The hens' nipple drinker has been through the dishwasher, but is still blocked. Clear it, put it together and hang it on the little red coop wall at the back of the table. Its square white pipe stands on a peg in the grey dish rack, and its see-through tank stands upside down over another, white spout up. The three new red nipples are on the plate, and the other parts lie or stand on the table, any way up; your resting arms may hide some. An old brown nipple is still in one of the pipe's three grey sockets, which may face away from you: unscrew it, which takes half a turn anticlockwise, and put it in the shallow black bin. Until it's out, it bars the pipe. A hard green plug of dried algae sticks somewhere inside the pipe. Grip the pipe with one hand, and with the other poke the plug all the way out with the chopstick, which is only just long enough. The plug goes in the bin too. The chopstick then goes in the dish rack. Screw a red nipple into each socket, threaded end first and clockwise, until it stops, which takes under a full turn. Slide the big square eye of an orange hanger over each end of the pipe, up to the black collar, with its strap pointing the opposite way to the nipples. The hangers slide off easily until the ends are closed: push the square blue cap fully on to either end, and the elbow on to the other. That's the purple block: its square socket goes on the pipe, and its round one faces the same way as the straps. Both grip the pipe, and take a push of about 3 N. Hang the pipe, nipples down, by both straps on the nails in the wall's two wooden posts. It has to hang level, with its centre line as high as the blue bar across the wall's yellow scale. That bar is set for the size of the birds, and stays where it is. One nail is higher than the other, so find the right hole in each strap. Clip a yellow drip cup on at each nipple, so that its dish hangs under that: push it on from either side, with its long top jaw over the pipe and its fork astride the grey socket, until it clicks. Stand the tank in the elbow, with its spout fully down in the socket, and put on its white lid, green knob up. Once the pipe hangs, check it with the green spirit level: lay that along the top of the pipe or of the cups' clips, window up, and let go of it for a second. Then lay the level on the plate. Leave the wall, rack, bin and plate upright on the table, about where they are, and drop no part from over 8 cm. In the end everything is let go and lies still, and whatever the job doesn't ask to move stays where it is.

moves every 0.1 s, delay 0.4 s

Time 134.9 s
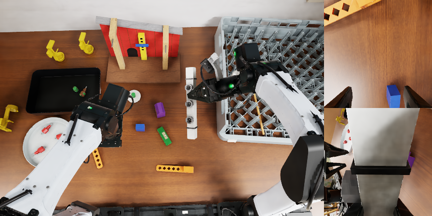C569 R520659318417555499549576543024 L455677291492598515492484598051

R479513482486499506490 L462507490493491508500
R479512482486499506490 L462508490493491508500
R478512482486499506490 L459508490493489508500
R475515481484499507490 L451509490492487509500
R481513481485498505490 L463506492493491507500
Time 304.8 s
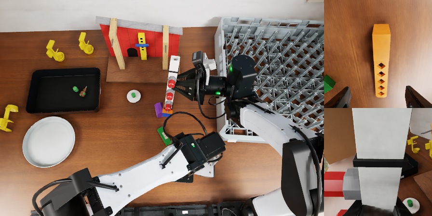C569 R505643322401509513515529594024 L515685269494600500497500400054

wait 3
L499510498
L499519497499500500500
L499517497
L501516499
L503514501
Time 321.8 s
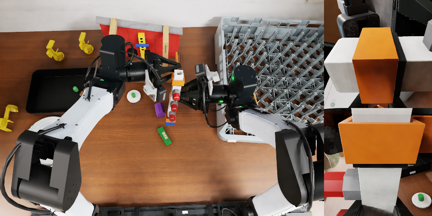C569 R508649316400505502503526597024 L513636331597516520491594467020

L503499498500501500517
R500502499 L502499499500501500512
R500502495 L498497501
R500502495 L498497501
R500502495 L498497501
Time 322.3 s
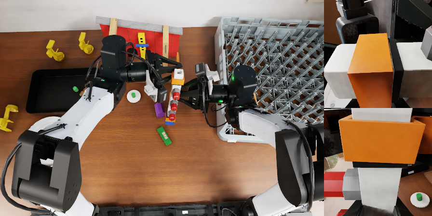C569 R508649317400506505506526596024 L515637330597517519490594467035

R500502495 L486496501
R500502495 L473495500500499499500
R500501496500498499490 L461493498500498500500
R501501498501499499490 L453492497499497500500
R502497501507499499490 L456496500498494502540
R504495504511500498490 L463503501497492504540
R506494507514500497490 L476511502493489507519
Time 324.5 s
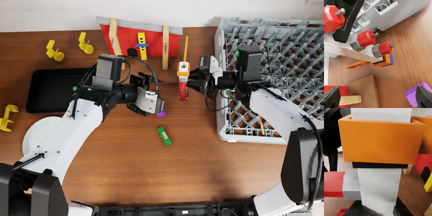C569 R515650330404522517514485598024 L500658320572564527487550415075

R511503515518499494490 L487526515483478514500
R511502515518500494490 L487526515483478514500
R511501515519500494490 L487525514484477514500
R511501515517500495490 L488523515485478513500
R509501512514499496490 L488518515490482511500
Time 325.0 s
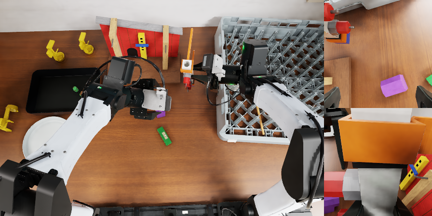C569 R519650336406525524514463592024 L499666318556580522498528404075

R508501510512499497490 L489516516492484510500
R507500509511498497490 L489514515493486509500
R507500509511498498490 L491514514493486509500
R506500508510498498490 L491514514494487508500
R506501507509499498490 L491513514494488508500
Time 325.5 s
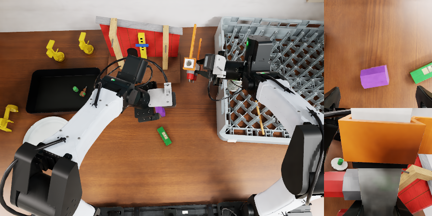C569 R522650341409527531513447584024 L498674318542590513512508401075

R506501507509499498490 L490513513494488508500
R506500507509499498490 L491513513495489508500
R505501505507498499490 L492511514497491506500
R504501504505498500490 L492508515499492505500
R503500503504498500490 L491506514500494504500
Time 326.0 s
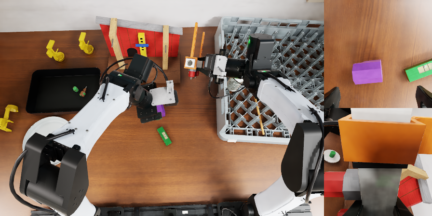C569 R524649344410527534512439579024 L497677317535594506521498402075

R502500502503498500490 L492505514501494504500
R502500502503498501490 L492505514501495504500
R502500501503497501490 L491505513501495504500
R502500500502497501490 L492505511500496503500
R500499498501497501490 L494504507500497502500
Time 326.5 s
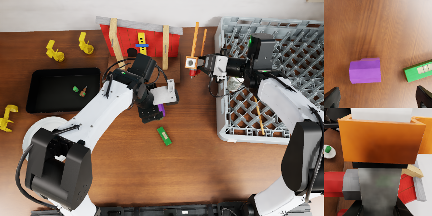C569 R525650345411527536511436576024 L497679317533594504524496403075

R499498497 L496501505
R498499497 L497500503
L498500503
L498500501
hold
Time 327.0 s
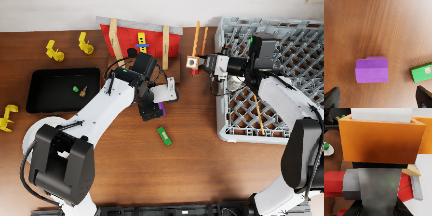C569 R525650346410526535510434575024 L496680319529595505527497404075

hold
hold
hold
L502507499
L505514499
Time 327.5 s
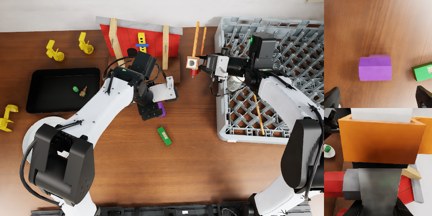C569 R525650345410526534510434575024 L495680320529595506528497404075

L507522498
L507528494
L505528490
L504524491
L505520492
L505518493
L505518492
L505516491
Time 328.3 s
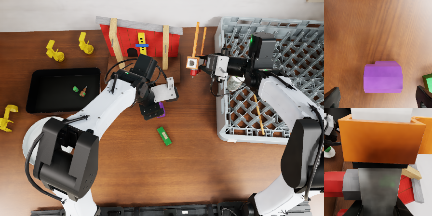C569 R525650345410526534510434575024 L497686323530595507530498405075

L504515492
L504515494499501501500
L504515495
L503514493
L502512491
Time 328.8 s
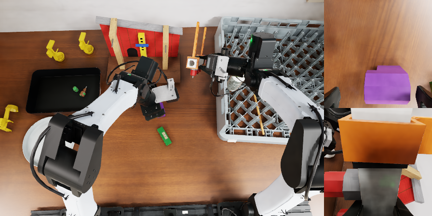C569 R525650345410526534510434575024 L497690324530595507530498405075

L502510491
L502509491
L502509491
L503507492
L502504495
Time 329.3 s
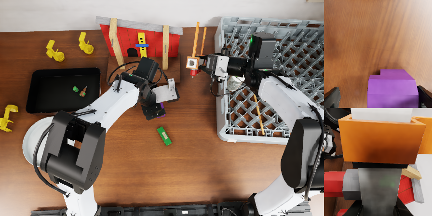C569 R525650345410526534510434575024 L498691325530595508530499405075

L501502498
hold
hold
hold
L500500500500500500460
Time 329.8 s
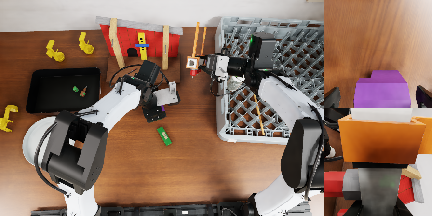C569 R525650345410526534510434575024 L498694323530595506529497404075

L500500500500500500460
L500500500500500500475
L500500500500500500489
L500500500500500500489
L500500500500500500489
L500487497502501500490
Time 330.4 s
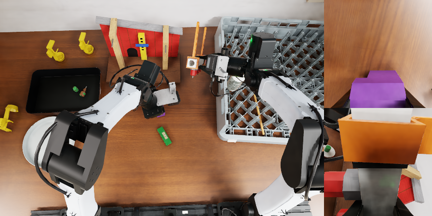C569 R525650345410526534510434575024 L498694323530595507529498404041

L500474494503502500490
L499460488507503500490
L499447486512505500490
R501500500 L499442488515505499490
L497443486517506499490
L495449482517506500490
L494450479518507500490
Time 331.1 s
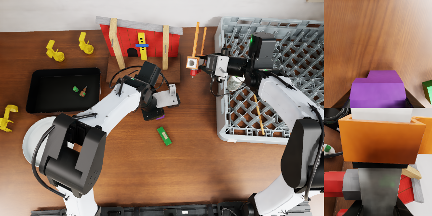C569 R525650345410526534510434575024 L498689319528596507528499404041

L496461487514506500490
L497460488515506500490
L496460486515506501490
L496454481517507500490
L500446488520507500490
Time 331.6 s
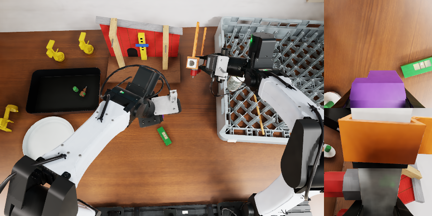C569 R525650345410526534510435575024 L497671311530593523521517404041

L503446492520508500490
L504455497517507501490
L509456506517506501490
L515451515518505500490
L520445521519505499490
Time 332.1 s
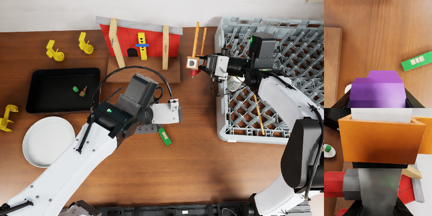C569 R525650345410526534510435575024 L498657306532587538513535407041

L522446525519505499490
L522451526518505500490
L522453525518505501490
L515462519514504500490
L516460519514504500490
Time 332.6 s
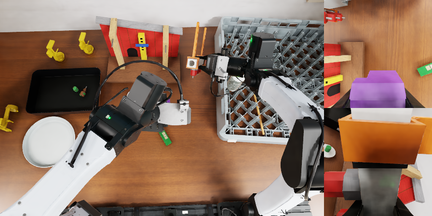C569 R525650345410526534510435575024 L505644309535580550506551414041

L516460520514504500490
L519458520515504499490
L514464516513503499490
L511469515511503500490
L510473515510502500490
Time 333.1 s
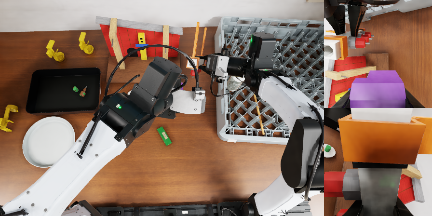C569 R525650345410526534510435575024 L513634317537573558501562422041

L510475514510502499490
L509476511509502499490
L506477509508502499490
L504479509507501498490
L503482509506500498490
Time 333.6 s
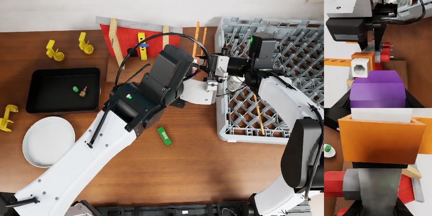C569 R525650345410526534510435575024 L519629323539567563497569428041

L502484510505500498490
L501486510505500498490
L500483509506500498490
L499481506505500498490
L498483504504500499490
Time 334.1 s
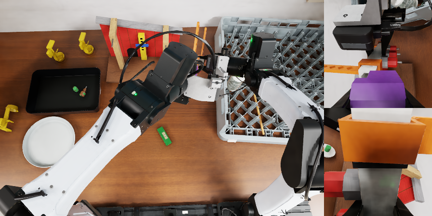C569 R525650345410526534510435575024 L521629325539566564496571430041

L499483504504500499490
L499483504504499499490
L498483504504499499490
L498485503504500499490
L498490501
L498493500
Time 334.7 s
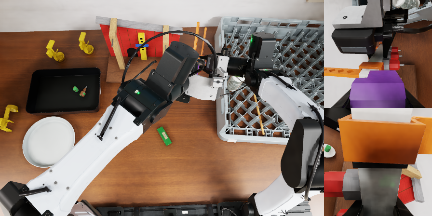C569 R525650345410526534510435575024 L522629326540565565496572431041

L498493500
L498495500
L498496500
L498497499
L498497500
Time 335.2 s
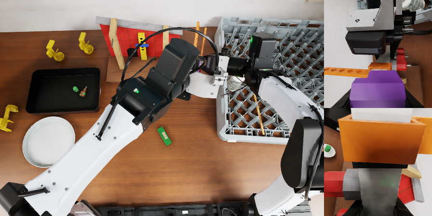C569 R525650345410526534510435575024 L522626327540563567496574433041

L498497500
L498497499
L498497499
L498497499
L499498500
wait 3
L502503500
